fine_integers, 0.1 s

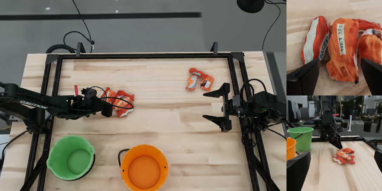R 24 -217 205, 10 99 1, 99 -10 3, 80. L 103 194 42, 50 -44 -74, -37 -89 28, 50. Camera -288 21 1040, 39 0 -92, -1 -100 0
2374,-21665,20456,-12642,-11682,-13111,7980,10336,19436,4176,25866,-3775,8416,4963

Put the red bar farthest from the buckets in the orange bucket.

2376,-21665,20451,-12644,-11682,-13112,7980,10343,19338,3671,25866,-3796,8420,4834
